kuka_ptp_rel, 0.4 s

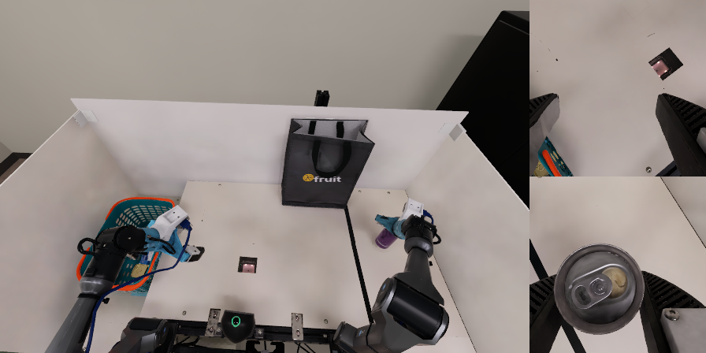R joints -34 90 -64 4 37 -6, 348 -502 138, 47 -26 -85, -48 -88 0, 56. L joints -2 58 -55 -20 67 42, 234 210 211, 41 -33 -85, -61 -79 0, 93. Camera -66 -39 886, 65 3 -76, 5 -100 1

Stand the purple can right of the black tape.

R: PTP_REL {A1 -0.38, A2 1.15, A3 2.12, A4 0.69, A5 -3.61, A6 -0.56}
R: GRIP(49.2)
L: GRIP(93.8)
